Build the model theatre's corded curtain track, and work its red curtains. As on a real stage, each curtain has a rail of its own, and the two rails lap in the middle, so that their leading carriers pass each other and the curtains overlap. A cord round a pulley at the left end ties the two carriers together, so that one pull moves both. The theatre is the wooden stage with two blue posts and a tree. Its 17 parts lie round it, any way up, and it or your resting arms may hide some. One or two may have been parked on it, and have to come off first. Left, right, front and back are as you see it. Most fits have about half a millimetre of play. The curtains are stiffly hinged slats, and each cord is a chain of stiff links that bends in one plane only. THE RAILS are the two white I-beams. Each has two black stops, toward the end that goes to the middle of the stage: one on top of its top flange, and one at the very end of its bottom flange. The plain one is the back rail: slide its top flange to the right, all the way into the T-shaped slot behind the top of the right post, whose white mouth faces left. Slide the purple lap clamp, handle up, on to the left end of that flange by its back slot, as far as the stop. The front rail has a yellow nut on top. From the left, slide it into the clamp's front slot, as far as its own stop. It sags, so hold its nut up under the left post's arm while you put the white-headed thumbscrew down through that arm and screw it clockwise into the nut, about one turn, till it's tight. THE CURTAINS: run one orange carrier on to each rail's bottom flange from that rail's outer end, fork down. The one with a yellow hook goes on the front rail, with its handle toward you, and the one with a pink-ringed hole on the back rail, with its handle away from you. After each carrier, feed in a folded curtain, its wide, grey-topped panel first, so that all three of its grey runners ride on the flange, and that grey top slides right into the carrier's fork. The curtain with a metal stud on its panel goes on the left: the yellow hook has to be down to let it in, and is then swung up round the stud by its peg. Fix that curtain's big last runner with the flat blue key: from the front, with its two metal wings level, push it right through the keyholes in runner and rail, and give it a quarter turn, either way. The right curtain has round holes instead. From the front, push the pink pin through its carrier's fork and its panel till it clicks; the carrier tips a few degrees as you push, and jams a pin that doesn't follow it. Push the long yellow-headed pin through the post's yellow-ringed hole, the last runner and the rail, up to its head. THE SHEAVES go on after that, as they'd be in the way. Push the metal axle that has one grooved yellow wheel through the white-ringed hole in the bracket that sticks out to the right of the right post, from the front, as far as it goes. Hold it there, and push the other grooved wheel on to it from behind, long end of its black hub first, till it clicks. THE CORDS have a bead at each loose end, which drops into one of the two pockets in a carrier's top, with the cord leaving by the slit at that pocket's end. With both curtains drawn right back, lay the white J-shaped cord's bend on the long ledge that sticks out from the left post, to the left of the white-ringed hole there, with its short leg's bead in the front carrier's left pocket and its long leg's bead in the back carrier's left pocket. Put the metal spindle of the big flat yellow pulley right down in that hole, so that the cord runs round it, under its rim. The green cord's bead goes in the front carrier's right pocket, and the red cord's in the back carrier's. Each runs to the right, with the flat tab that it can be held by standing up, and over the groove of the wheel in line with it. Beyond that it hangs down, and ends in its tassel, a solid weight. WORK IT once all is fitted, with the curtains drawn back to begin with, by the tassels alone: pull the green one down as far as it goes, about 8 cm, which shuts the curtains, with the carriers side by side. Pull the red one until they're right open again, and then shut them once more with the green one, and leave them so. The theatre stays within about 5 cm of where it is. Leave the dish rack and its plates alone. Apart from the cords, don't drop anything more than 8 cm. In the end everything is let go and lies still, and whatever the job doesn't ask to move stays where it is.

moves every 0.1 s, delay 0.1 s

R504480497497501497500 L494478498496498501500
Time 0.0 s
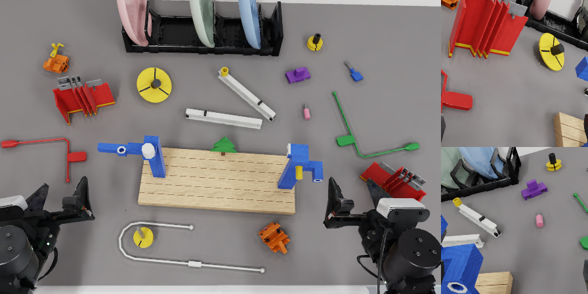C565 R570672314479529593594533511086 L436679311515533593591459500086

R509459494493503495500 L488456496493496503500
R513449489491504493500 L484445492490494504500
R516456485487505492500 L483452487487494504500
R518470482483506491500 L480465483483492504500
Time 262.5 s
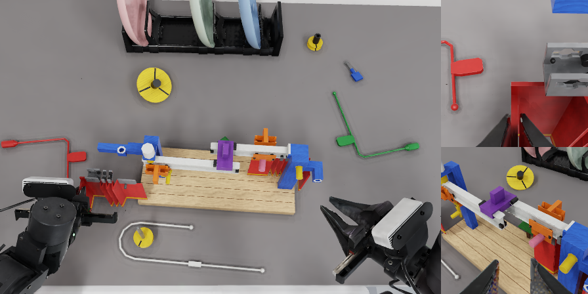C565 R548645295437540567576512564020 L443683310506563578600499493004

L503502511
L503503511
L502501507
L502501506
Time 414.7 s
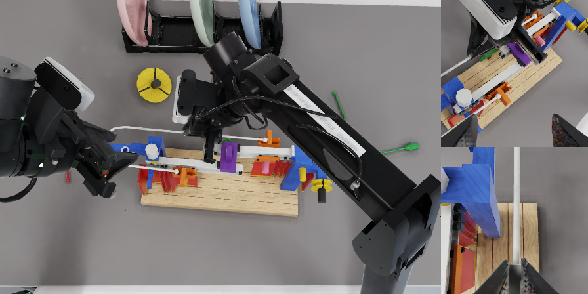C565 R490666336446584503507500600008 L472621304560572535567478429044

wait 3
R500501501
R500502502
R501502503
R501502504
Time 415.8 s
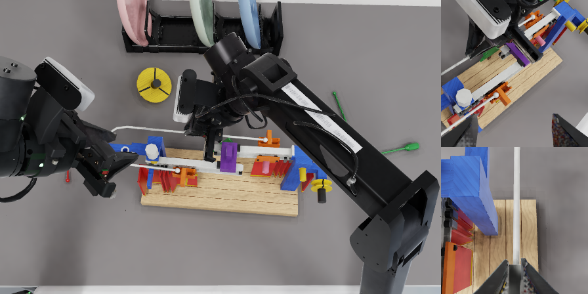C565 R491668337446584503508501600008 L472621304560572535567478429044

R499497500
R500498501
R500498501
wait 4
R500502500
R500504500
R500506500
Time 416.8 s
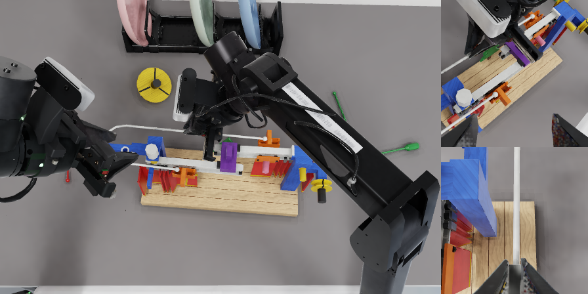C565 R491668337446584503507501600008 L472621304560572535567478429044

R501507499
R501507499
R500506500
R500506500
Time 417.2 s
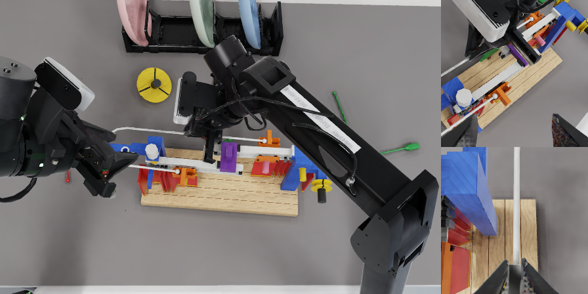C565 R491670337446584503507501600008 L472621304560572535567478429044

R500507500
R500505499
R500502500
hold
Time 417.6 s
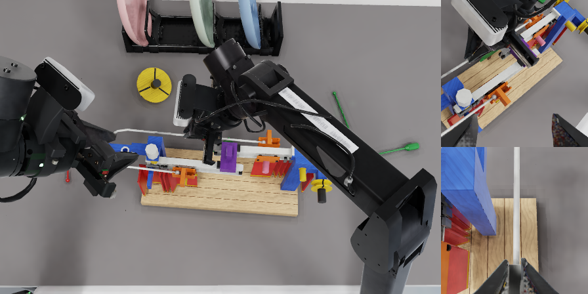C565 R491672337446584503507501600008 L472621304560572535567478429044

hold
R501501499500500500514
R501501499500500500512
R500501500500500500509
hold
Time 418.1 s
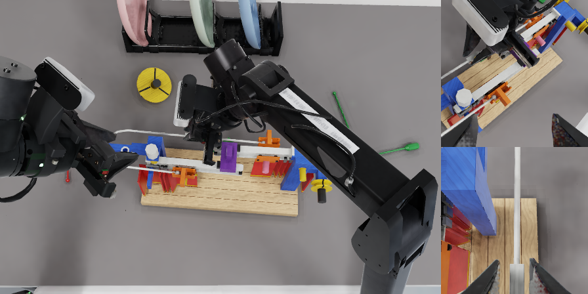C565 R491672337446584503507501600019 L472621304560572535567478429044

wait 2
R504495499 L503504511495494498500
R507490499 L506508523491489496500
R512481499 L507510530488485495500
R515474499501501501500 L507509531488484495500
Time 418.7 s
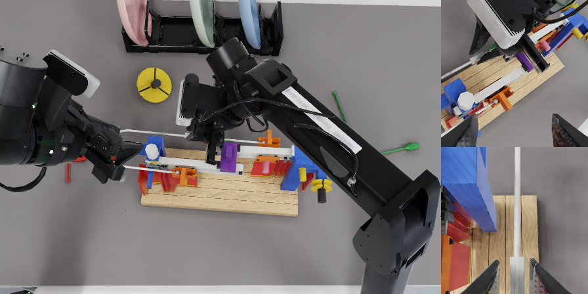C565 R492670337446584503507501600019 L474623309559573534572471437044

R519470496501504503500 L506508528489485495500
R522469495501505505500 L505509527489486495500
R517476495501504504500 L503507520492489497500
R517479494500506504506 L503507518493490497500
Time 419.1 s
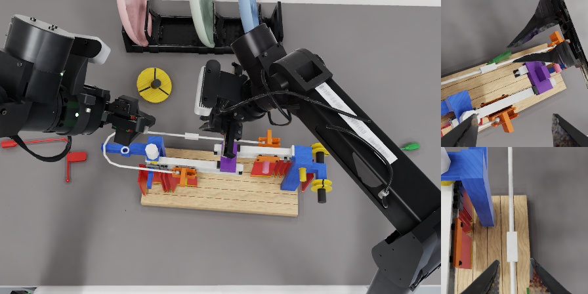C565 R499658336442581508511498599019 L476627320557575534580459456044

R520477493500508505506 L502508520493489497500
R520474492501508507500 L501509521493489497500
R521473492502509508500 L501510521492489497500
R522475491502509508500 L502510522492488497500
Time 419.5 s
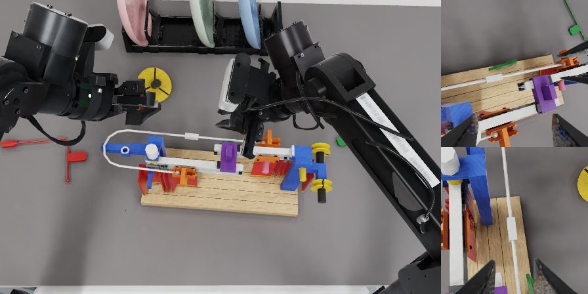C565 R507649334438577515520497598024 L477631327555576534583453471044

R520476491502508507500 L502510520493489497500
R520476489503508508508 L501511521493489497500
R522476486503509508508 L500511523493488497500
R521476487503509508500 L500512521493489497500
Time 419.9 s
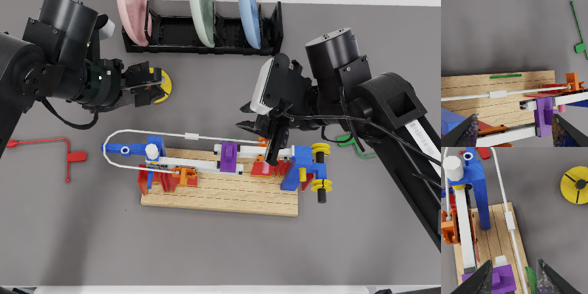C565 R516640329433570524530496595030 L478635335554577533584447488044

R520477485503508509505 L499512520492489497500
R522480483503509509505 L499513521492488497500
R520480484503508508500 L500513520493489497500
R511487491502505505500 L499516522492487497500
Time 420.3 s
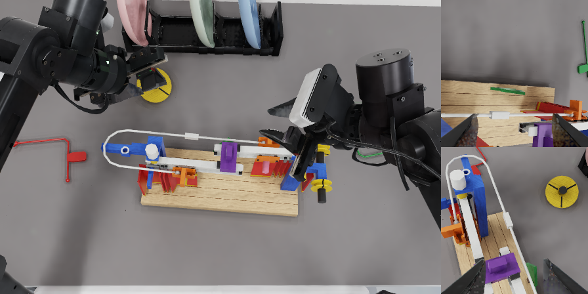C565 R524632323429561535541495591036 L478640342552579533582444505044

R503496498500502502500 L498519526490485497500
L497523529489484496500
L496525529489483496500
L496525528489483496500
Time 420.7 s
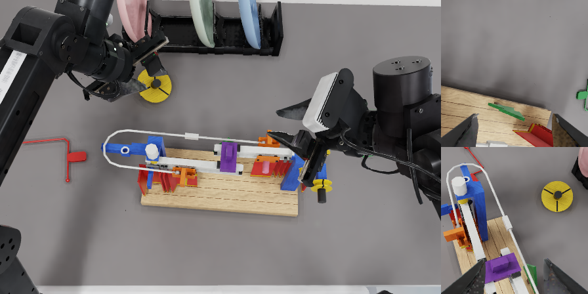C565 R526630322428559537543496590036 L477648352550581532577442527044

L496525527489483496500
L494527526489482496496
L494527525489482496500
L493528525490482496500
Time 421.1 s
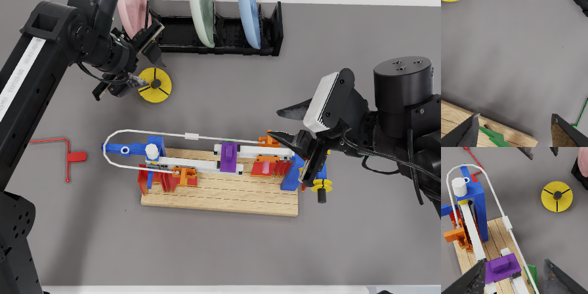C565 R526630321428559537543496590036 L475658362547582531565444551042

L493530525490483496500
L492531524489483496500
L491532523489482497500
L490532521489482497500
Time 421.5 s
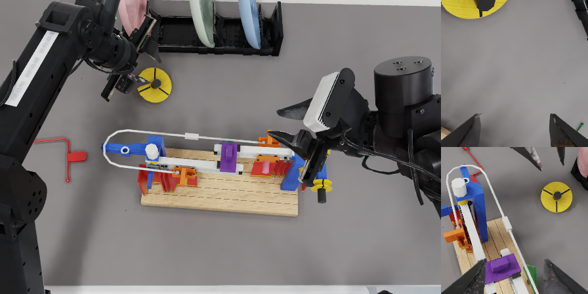C565 R526629321428558537543496590036 L472669371546584530549448570041

L489533521489482497500
L489532519490483497500
L490528515491485498500
L493522512493488498500
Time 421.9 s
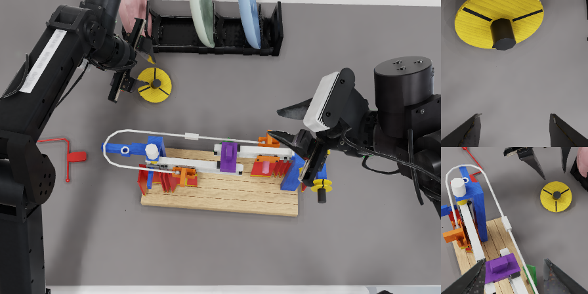C565 R526629322428558537543496590036 L469680378543586528530457585041

L495514507496493500500
L495513505496494500500
L495513505496494500500
L494515505496494500500
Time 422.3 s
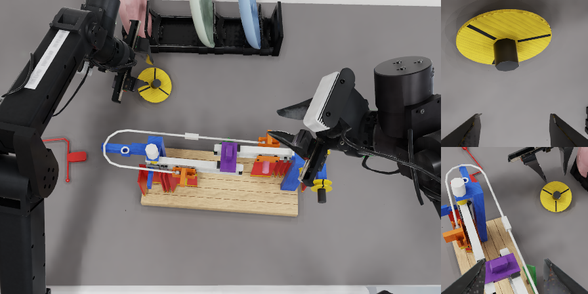C565 R526629322428558537543496590036 L467685381543586528521460589041

L495514504496495500500
L496512504497496501500
L496513503496496501500
L495512503497496501500
